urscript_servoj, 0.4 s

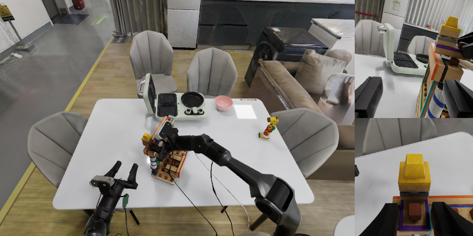R joints 43 107 -100 34 33 -42, 348 144 277, 36 78 -51, 91 -41 1, 31. L joints 21 58 -5 46 -63 -43, 272 259 230, 96 -28 5, -29 -93 22, 60. Camera -74 79 875, 69 -4 -73, -3 -100 2
servoj([0.7472, 1.8740, -1.7472, 0.5881, 0.5711, -0.7304]) # right
rq_move(163) # right
servoj([0.3713, 1.0150, -0.0940, 0.8074, -1.1069, -0.7483]) # left
rq_move(75) # left

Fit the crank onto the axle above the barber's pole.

servoj([0.7683, 1.8785, -1.7397, 0.6579, 0.5429, -0.7862]) # right
rq_move(201) # right
servoj([0.3713, 1.0150, -0.0955, 0.8086, -1.1069, -0.7483]) # left
rq_move(76) # left
